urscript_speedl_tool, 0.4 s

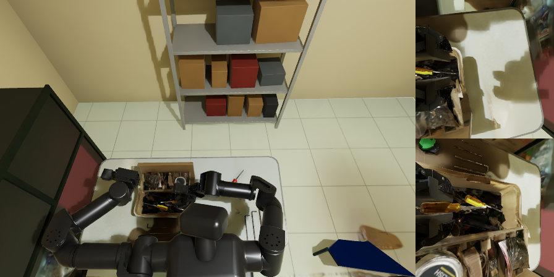R -212 1293 450, -64 77 0, -1 -1 100, 22. L -437 1158 451, -21 98 2, 16 1 99, 32. Camera 1392, -2 82 57, 100 2 0

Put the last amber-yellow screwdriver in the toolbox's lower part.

speedl(in_tool([-0.032, -0.001, 0.034, 0.00, 0.00, 0.00]), a=5) # right
rq_move(255) # right
speedl(in_tool([0.000, 0.000, 0.000, 0.00, 0.00, 0.00]), a=5) # left
rq_move(155) # left
